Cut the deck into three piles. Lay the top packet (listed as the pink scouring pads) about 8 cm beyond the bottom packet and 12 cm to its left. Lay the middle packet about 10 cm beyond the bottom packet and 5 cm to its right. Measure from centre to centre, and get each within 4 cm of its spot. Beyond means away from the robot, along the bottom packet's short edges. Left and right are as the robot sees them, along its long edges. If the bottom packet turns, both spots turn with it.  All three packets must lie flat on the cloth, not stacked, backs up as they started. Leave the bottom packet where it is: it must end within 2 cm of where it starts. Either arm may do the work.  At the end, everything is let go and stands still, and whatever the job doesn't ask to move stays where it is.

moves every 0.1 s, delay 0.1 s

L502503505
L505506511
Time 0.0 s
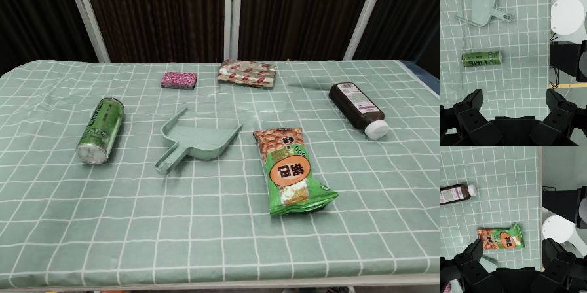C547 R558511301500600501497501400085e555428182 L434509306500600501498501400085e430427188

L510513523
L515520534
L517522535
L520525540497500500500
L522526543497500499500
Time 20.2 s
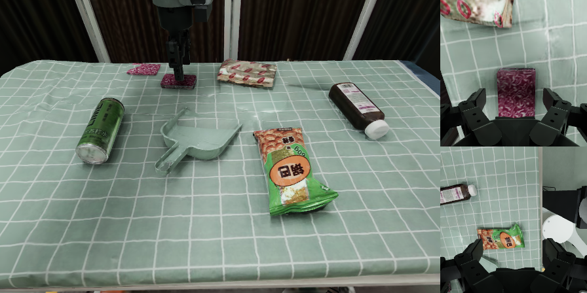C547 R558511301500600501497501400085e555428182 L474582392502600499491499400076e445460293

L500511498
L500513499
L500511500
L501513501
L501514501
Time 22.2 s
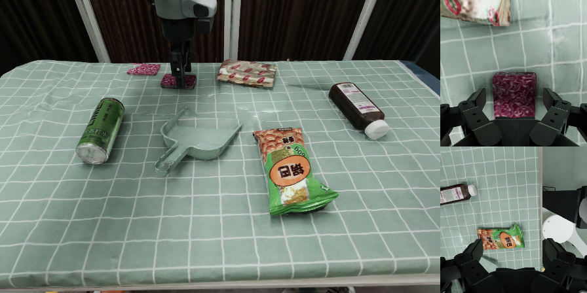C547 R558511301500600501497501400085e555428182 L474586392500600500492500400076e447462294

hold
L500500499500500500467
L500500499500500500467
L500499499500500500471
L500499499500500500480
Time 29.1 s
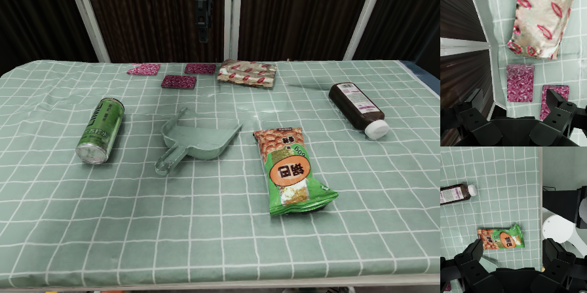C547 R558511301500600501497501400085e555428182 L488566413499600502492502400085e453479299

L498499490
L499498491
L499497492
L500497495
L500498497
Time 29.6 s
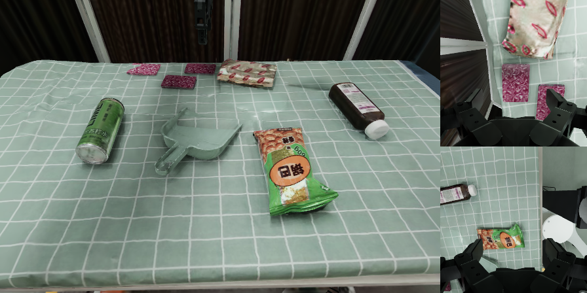C547 R558511301500600501497501400085e555428182 L487566411499600500492500400085e453477299

hold
hold
hold
L500501501
L500501502
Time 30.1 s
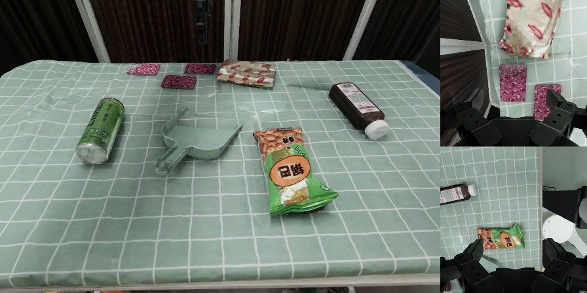C547 R558511301500600501497501400085e555428182 L487566410499600499492499400085e453476299

L500500502
L500500502
L500500502
L501500502
L501500502
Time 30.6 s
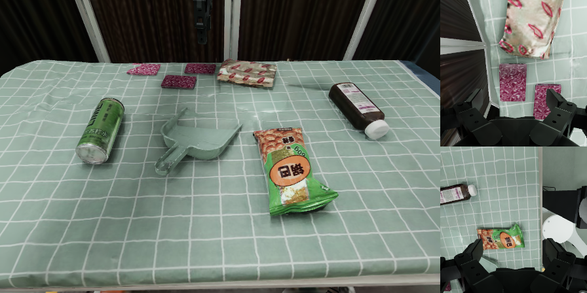C547 R558511301500600501497501400085e555428182 L487566410499600499492499400085e453476299

L501500502
L501500502
L501500502
L501500502
L501500502
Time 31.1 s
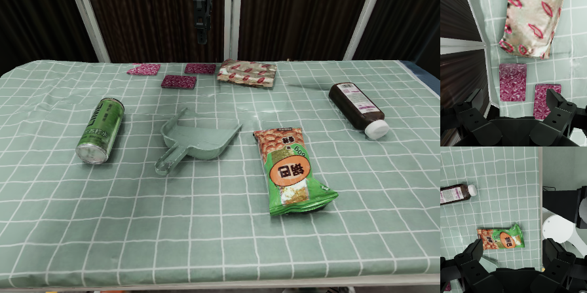C547 R558511301500600501497501400085e555428182 L487566410499600499492499400085e453476299

L501500502
L501500502
L501501502
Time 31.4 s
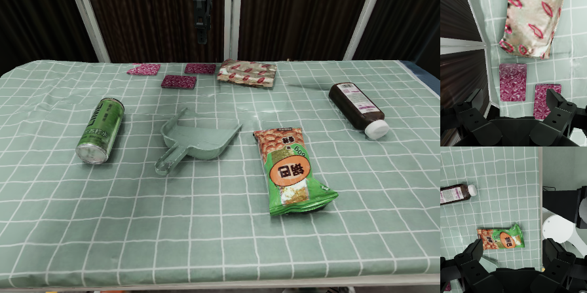C547 R558511301500600501497501400085e555428182 L487566410499600499492499400085e453476299

L501501501
L501502501
L501502501
L501502501
L501502501
L501502501
L501502501
done
